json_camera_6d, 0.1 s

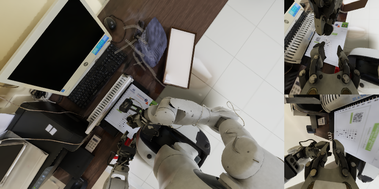R -71 150 647, -71 35 61, 37 -55 75, 8. L -61 212 664, 23 -85 47, 92 35 18, 35. Camera 780, 3 1 -100
{"right": {"position": [-0.071, 0.150, 0.647], "rotation": [-0.598, -0.758, -0.261, 0.373, -0.551, 0.746], "gripper": 0.008}, "left": {"position": [-0.061, 0.212, 0.664], "rotation": [0.322, -0.395, -0.861, 0.919, 0.348, 0.184], "gripper": 0.035}}

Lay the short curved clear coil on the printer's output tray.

{"right": {"position": [-0.071, 0.150, 0.647], "rotation": [-0.598, -0.758, -0.261, 0.372, -0.551, 0.747], "gripper": 0.000}, "left": {"position": [-0.061, 0.211, 0.664], "rotation": [0.322, -0.395, -0.860, 0.920, 0.346, 0.185], "gripper": 0.000}}
